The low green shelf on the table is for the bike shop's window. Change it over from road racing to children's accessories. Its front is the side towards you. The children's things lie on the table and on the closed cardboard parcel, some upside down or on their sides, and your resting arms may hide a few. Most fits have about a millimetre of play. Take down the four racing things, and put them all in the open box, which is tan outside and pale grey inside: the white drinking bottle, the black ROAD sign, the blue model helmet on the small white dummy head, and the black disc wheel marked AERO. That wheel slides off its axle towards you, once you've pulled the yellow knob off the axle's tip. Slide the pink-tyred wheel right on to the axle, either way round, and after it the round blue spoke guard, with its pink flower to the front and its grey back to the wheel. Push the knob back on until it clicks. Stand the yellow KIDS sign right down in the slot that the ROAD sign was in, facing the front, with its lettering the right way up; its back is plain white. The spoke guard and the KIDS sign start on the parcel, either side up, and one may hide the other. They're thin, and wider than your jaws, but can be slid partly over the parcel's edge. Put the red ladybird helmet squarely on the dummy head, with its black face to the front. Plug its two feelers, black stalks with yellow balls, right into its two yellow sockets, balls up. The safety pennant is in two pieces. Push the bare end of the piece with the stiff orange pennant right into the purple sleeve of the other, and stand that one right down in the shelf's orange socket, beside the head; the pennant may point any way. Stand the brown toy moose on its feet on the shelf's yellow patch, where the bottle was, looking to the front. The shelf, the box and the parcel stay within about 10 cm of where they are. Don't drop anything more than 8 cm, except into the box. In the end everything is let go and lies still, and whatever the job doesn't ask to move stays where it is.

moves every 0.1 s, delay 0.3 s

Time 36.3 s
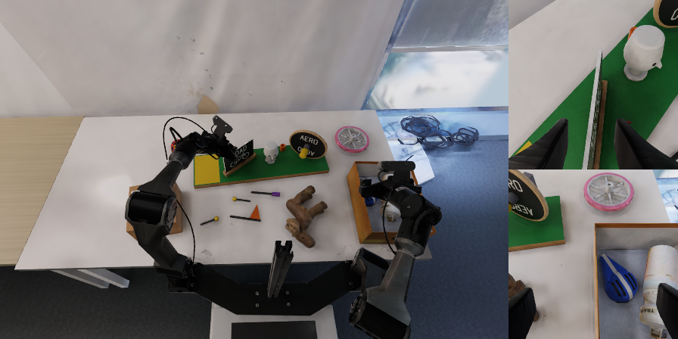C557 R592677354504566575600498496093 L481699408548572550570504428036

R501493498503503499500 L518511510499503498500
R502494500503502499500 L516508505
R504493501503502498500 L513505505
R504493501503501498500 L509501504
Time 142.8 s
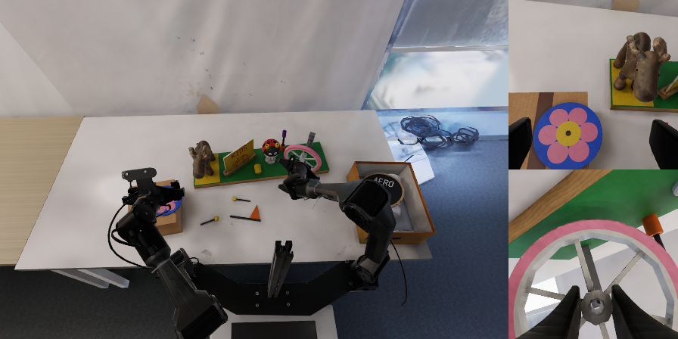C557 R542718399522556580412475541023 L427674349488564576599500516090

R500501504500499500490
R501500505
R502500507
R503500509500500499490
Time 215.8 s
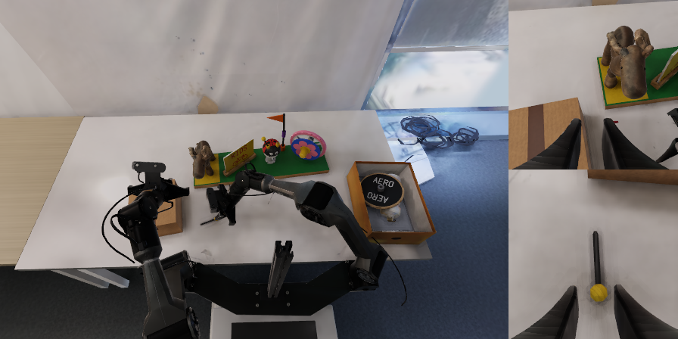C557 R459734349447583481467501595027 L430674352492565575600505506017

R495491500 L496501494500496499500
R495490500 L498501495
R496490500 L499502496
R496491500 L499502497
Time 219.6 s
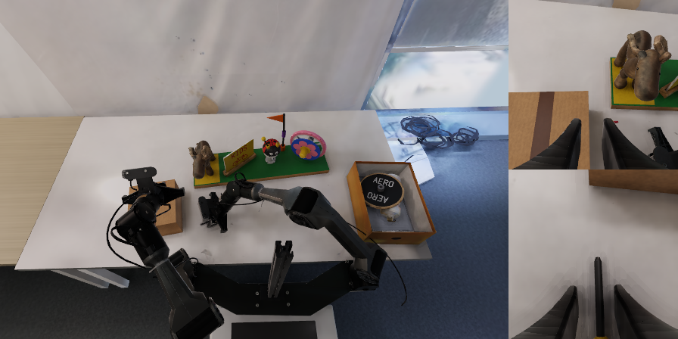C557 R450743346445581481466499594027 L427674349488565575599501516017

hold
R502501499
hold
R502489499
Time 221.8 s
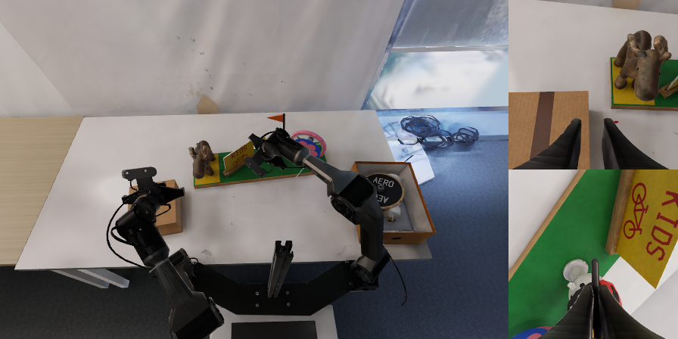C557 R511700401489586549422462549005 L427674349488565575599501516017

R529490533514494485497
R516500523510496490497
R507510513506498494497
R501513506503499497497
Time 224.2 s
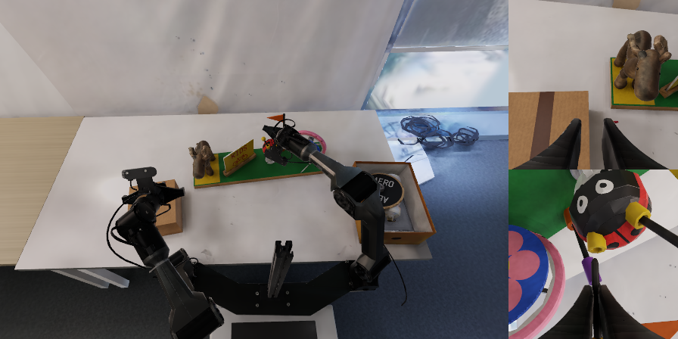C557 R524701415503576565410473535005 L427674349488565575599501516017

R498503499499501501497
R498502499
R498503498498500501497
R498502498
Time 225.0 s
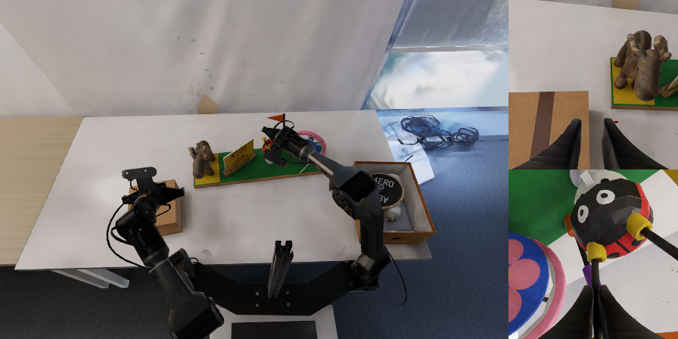C557 R523702415502577564410473536005 L427674349488565575599501516017

R496510499497500501497
R496510500500500500497
R495508500502499500497
R497505500
R499503500
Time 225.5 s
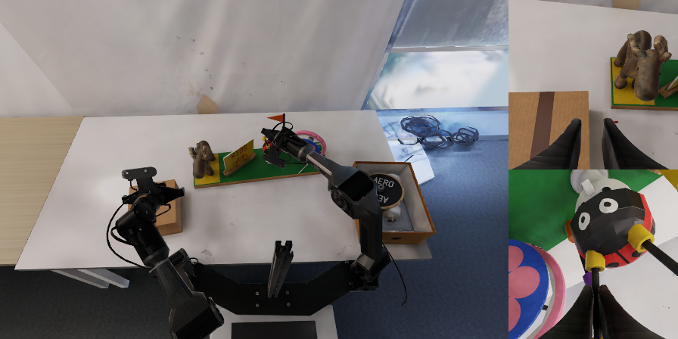C557 R522705415502578563410474536005 L427674349488565575599501516017

R499503499
R499503498
R499503498
R499503498
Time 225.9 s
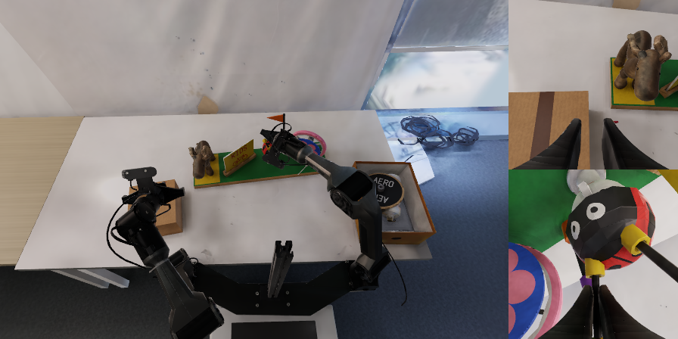C557 R522705416502576565410473534005 L427674349488565575599501516017

R499502499
R499502499
R499502499
R499502499
R499502499
R500502499
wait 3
R500501499500502500497
R500501499500505500497
R499501498500506500497
R499501498499507499497
R499501498499507499497
R500501498499507499497
R500501498500507499497
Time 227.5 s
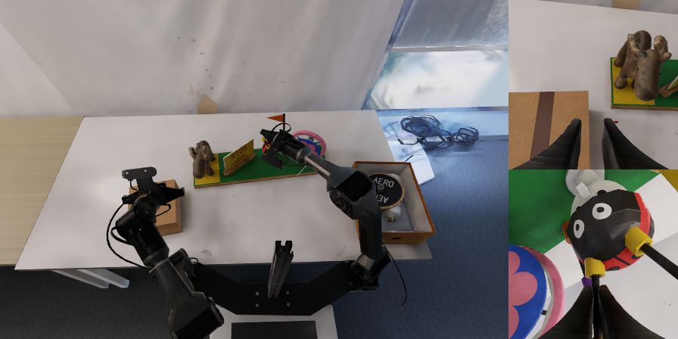C557 R521705415505576565412472539005 L427674349488565575599501516017

R500501498500507499497
R499501499500507499497
R499500499499507500497
R499500498499508500497
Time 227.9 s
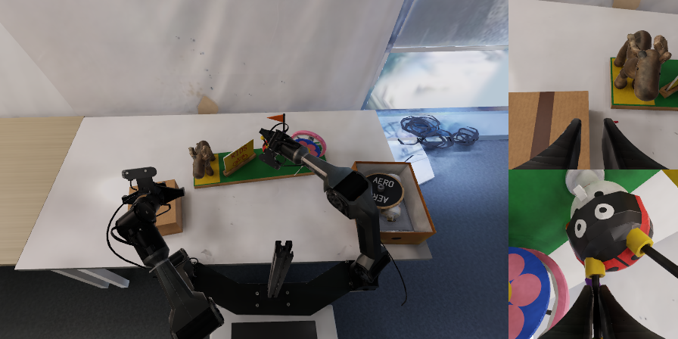C557 R521705415510576565415472545005 L427674349488565575599501516017

R499501498499508499497
R499500498500507499497
R499500498500507499497
R500500498500507500497
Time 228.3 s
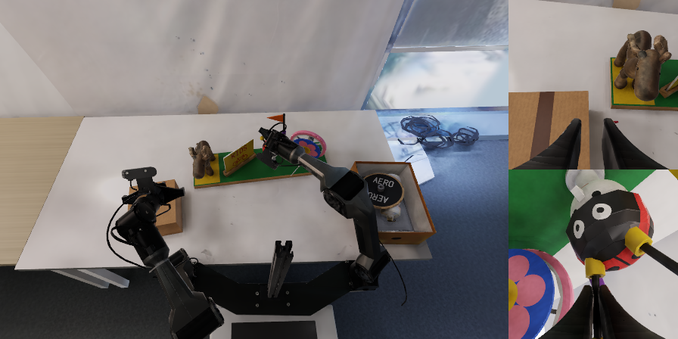C557 R521705414514576563418473551005 L427674349488565575599501516017

R500500498500507500497
R499500498500505499497
R499500499499503499497
R500500499
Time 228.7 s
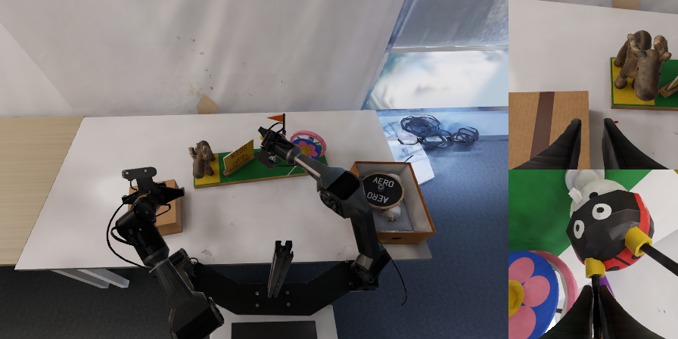C557 R521705414518576562422472556005 L427674349488565575599501516017

hold
hold
hold
hold
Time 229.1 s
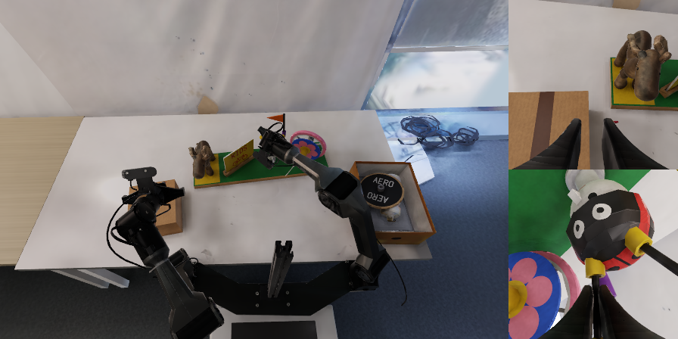C557 R521705414520576562423473558005 L427674349488565575599501516017

hold
hold
hold
R501500501500498500497 L500500500500500500540
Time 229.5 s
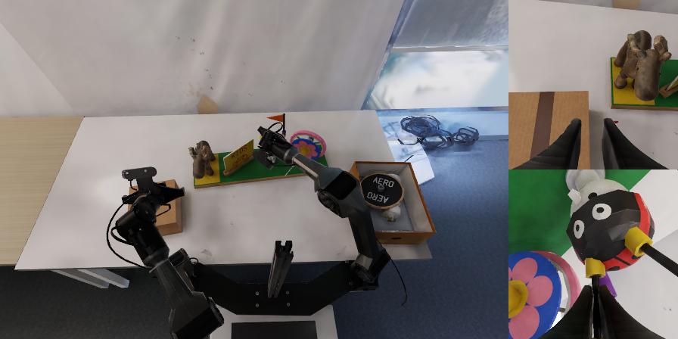C557 R521705414520576562423473558005 L427674349488565575599501516017

R501500502500496500497 L500500500500500500540
R501500502501494500497 L500500500500500500540
R502500502500494500496 L500500500500500500540
R502500502500493501497 L500500500500500500533
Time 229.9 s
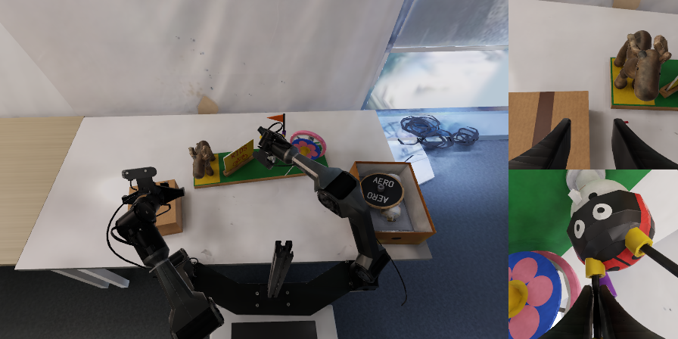C557 R521705414520576562423474558005 L427674349488565575599501516051

R502500502500493501497 L500500500500500500516
R501500501500493501496
R501500502501494501497
R501500502501496501514
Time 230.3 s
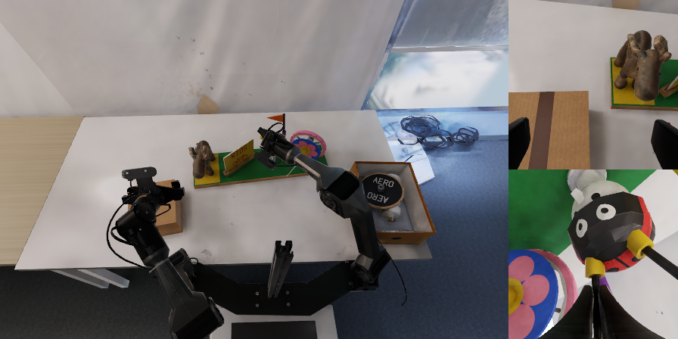C557 R521705414516576563419474552005 L427674349488565575599501516097

R501500501501498501513
R501500501501499501509
R501494504
R502492505
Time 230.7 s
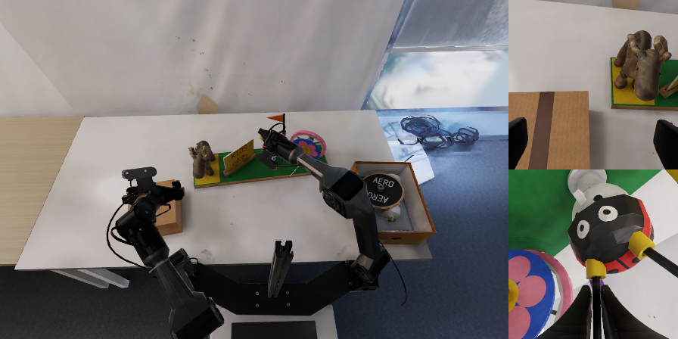C557 R521708413513578562417475549016 L427674349488565575599501516097

R502493505
R501484496
R499475487
R502467476501503504500
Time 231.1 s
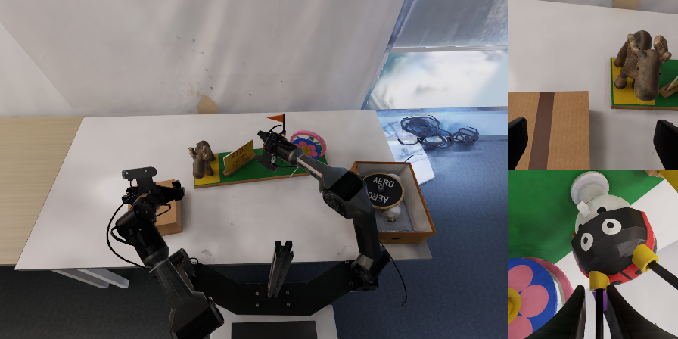C557 R520708413512577562416474548016 L427674349488565575599501516097

R506463468500506507500
R520468465499515516540
R531475465498522524540
R539482467497526530540
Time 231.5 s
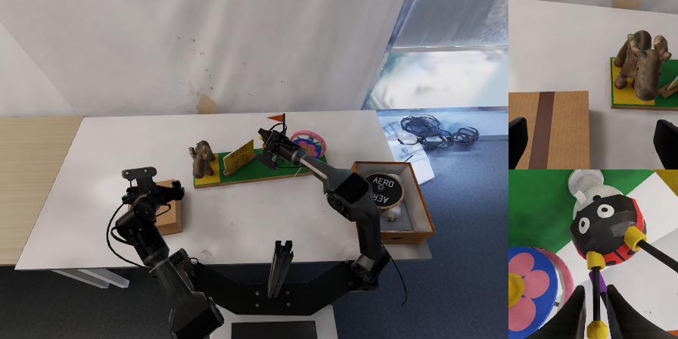C557 R521698407510577563419469550023 L427674349488565575599501516097

R541484470498527532540
R539485472499528532536
R538486473499528532519
R537486473500528532506
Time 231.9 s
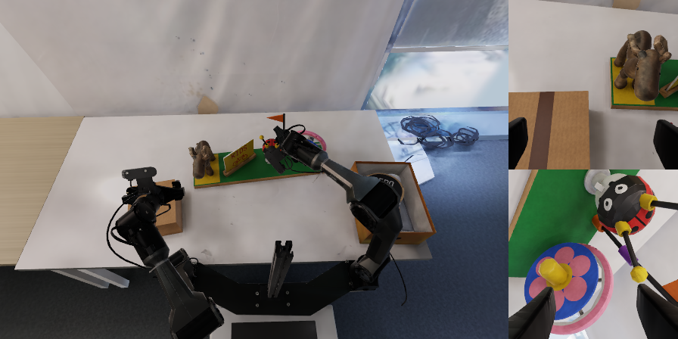C557 R533692397505580559443453568079 L427674349488565575599501516097

R537486473500528532500
R537486472500529532500
R536486472501529532500
R535487472501529531500
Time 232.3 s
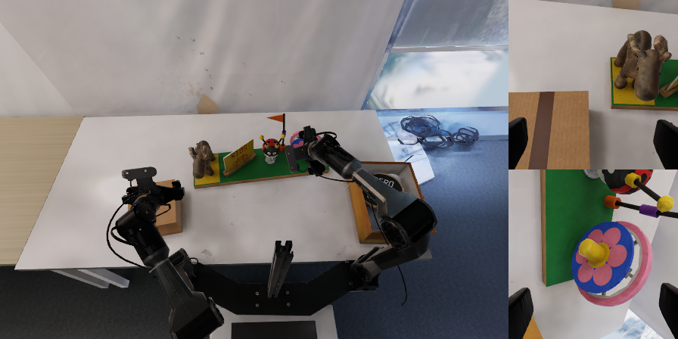C557 R546688388497581558486442580097 L427674349488565575599501516097

R535487473501529530500
R535487473502530530500
R534487472502530530500
R533487472503530529500
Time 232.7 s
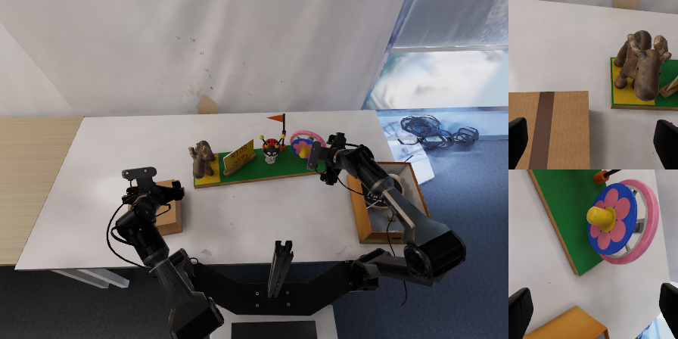C557 R560684379491579561532444577097 L427674349488565575599501516097

R533488472504530528500
R532489472504531527500
R531491471504532527500
R528491471504532525500
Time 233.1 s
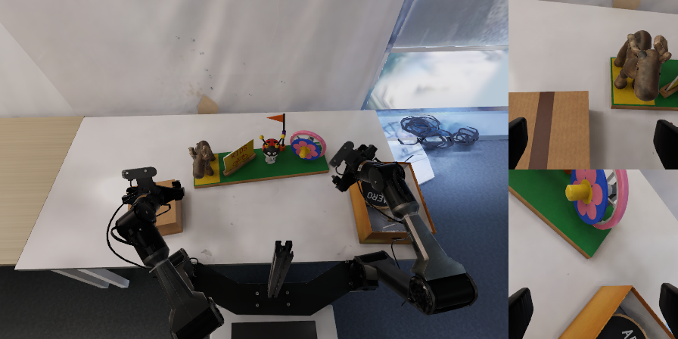C557 R574679369490572568575460553097 L427674349488565575599501516097

R527492472504531524500
R522493476504527521500
R518495479504524518500
R512496484503518514500
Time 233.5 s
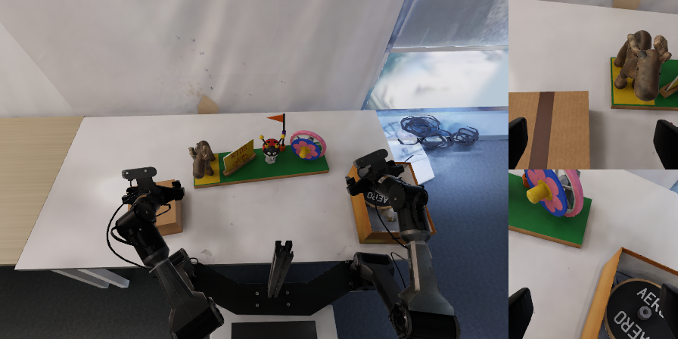C557 R586676360499567574596481518097 L427674349488565575599501516097

R509496488503515511500
R505497492502510508500
R503498494501507506500
R500499496501504504500
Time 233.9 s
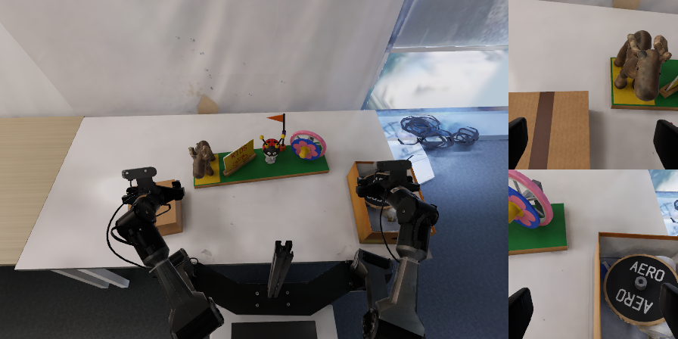C557 R591674354506564577600494497097 L427674349488565575599501516097

R498499498501502503500
R498498499
R498498499
R498498500
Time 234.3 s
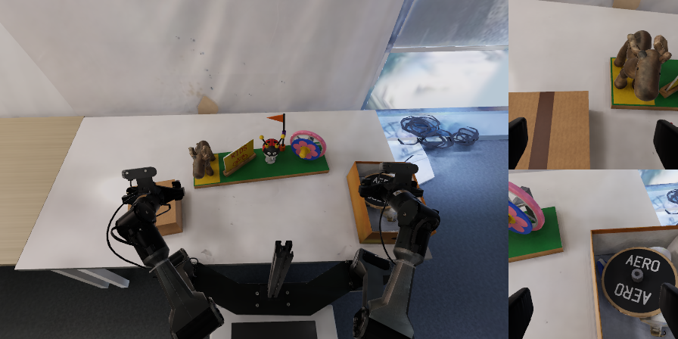C557 R592674353508564577600498491097 L427674349488565575599501516097

R498498500
R498498500
R498499500
hold
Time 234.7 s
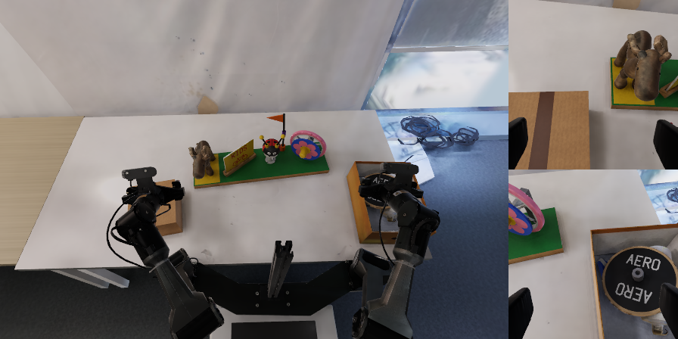C557 R592674353508563577600498491097 L427674349488565575599501516097

hold
hold
hold
hold
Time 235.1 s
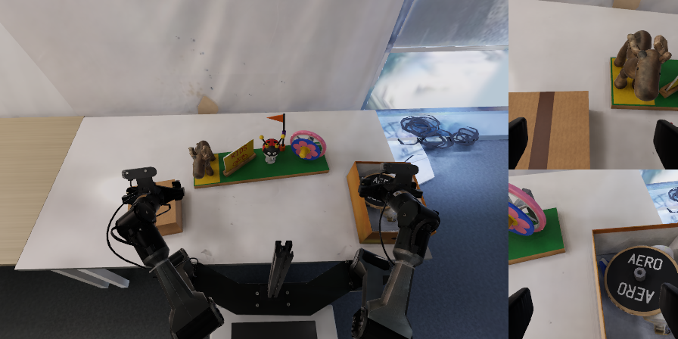C557 R592674353508563577600499491097 L427674349488565575599501516097

hold
hold
hold
hold
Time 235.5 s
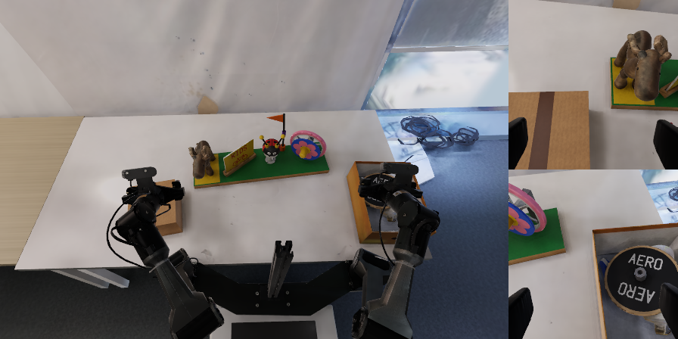C557 R592674353507563577600499491097 L427674349488565575599501516097

hold
hold
hold
hold
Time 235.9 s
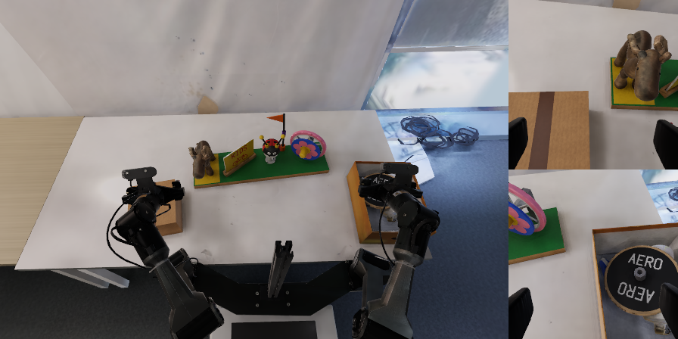C557 R592674353508564577600499491097 L427674349488565575599501516097

done
